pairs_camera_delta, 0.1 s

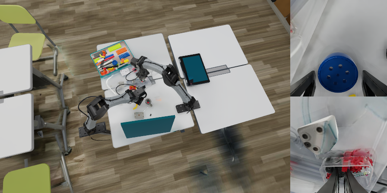R -20 -154 1238, 1 44 90, 83 -50 24, 10. L -67 20 1187, 11 7 99, 85 51 -13, 65. Camera 1160, 2 -29 -96

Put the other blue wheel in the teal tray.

R: position x=-1 y=+0 z=-2 rotation rx=+0.6 ry=-0.3 rz=-0.3 grip=-5 | L: position x=+1 y=-1 z=-2 rotation rx=+0.5 ry=+0.2 rz=-0.2 grip=+1
